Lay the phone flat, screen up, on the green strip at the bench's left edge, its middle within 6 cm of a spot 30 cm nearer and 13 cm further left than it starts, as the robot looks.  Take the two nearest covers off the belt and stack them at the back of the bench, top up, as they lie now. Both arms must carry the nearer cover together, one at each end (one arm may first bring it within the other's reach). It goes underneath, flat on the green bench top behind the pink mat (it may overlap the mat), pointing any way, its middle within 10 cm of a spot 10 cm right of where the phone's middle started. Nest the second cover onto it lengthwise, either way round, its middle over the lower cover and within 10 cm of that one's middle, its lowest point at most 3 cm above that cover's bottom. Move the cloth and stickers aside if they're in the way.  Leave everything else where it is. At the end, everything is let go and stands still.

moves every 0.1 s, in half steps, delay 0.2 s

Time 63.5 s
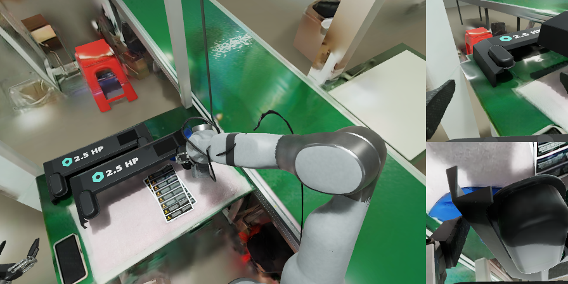C558 R468708354473590535405481476079e549585288 L340702278493525597600499508099e391657131

R439496540e475538546
R435496541
R436494539
R436494539e466542537
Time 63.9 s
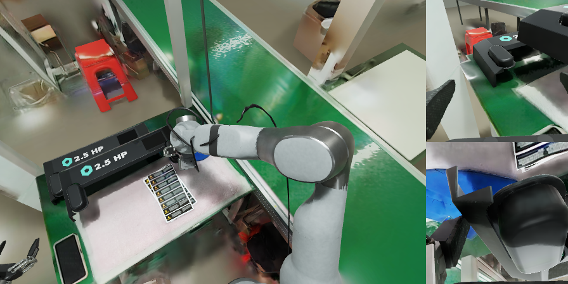C558 R456707361473590535405481475079e542591295 L340702278493525597600499508099e391657131

R437496541e470550543
R436496539
R437498540500498500490
R436500539e459554532
